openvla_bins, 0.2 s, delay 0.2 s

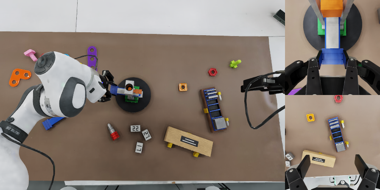R 358 -14 448, -3 16 99, 100 9 1, 88. L -138 -24 679, 33 17 93, -12 98 -14, 46. Camera 765, 2 -16 -99

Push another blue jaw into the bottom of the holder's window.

128 128 128 128 128 128 255 132 128 129 128 128 128 18
